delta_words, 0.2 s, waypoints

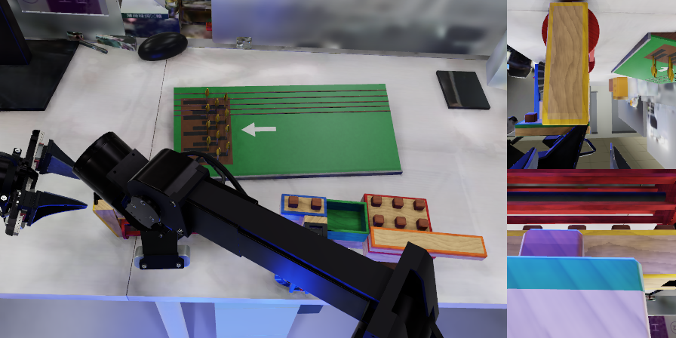R -102 571 360, -6 79 61, -100 -2 -7, 31. L -228 574 354, 89 46 6, -7 -1 100, 46. Camera 700, 4 82 57, 100 -5 0

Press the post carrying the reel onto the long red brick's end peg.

R right 1 up 5 tipright 1 close 31 L left 7 up 23 away 3 tipaway 9 cw 6 tipleft 3 open 5
